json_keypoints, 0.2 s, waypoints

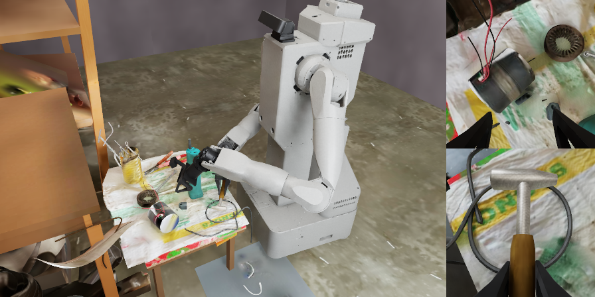R 375 58 68, 30 54 -79, 87 -48 -1, 23. L 584 89 200, 59 -27 -76, -41 -91 0, 58. Camera 821 1257 1197, -29 -77 -56, -94 35 0
{"right": {"points": [339.8, -7.1, 162.6, 356.5, 68.5, 68.4, 394.0, 47.7, 68.2]}, "left": {"points": [514.0, 121.2, 291.6, 568.5, 53.9, 199.9, 600.4, 124.8, 199.8]}}

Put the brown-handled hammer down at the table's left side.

{"right": {"points": [360.8, 22.9, 170.2, 385.8, 96.3, 78.1, 403.6, 87.2, 77.9]}, "left": {"points": [514.0, 121.1, 291.6, 568.6, 54.0, 199.9, 600.3, 124.6, 199.8]}}
